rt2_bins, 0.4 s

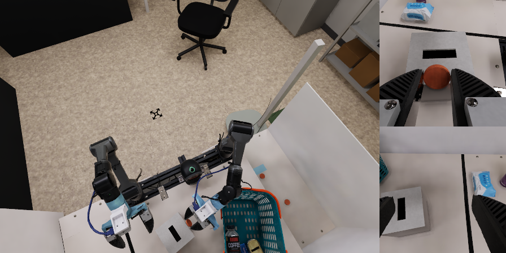R 210 -274 491, 78 4 -62, 4 -100 -1, 93. L 252 -70 361, 12 -81 -57, -99 -15 0, 31. Camera 247 -72 1352, -38 18 -91, 43 90 0

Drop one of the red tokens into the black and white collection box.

0 128 128 128 128 128 128 0 130 93 117 105 125 120 187
